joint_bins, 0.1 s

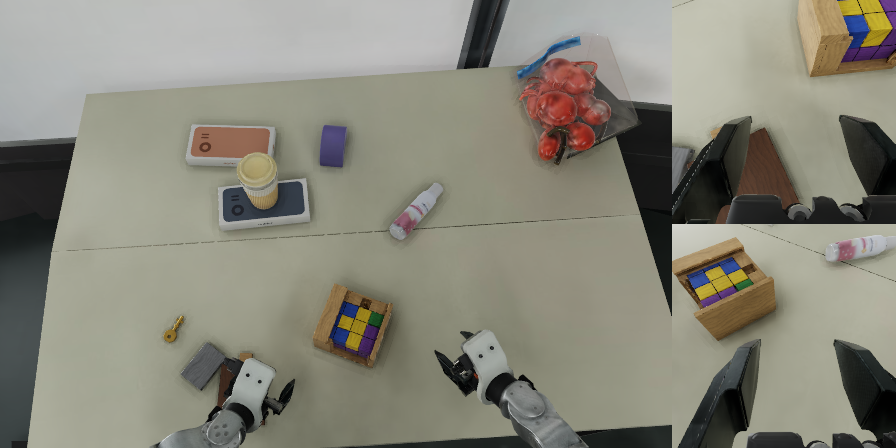R joints 9 -104 15 -27 85 -3 8, 279 -173 119, 68 52 -51, 60 -80 -1, 49. L joints -8 87 -33 -52 -81 15 33, 237 116 76, 70 -35 -62, -45 -89 1, 61. Camera 48 -8 1058, 43 3 -90, 3 -100 -2

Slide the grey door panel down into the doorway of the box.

128 128 128 128 128 128 128 156 144 146 132 137 129 109 110 193
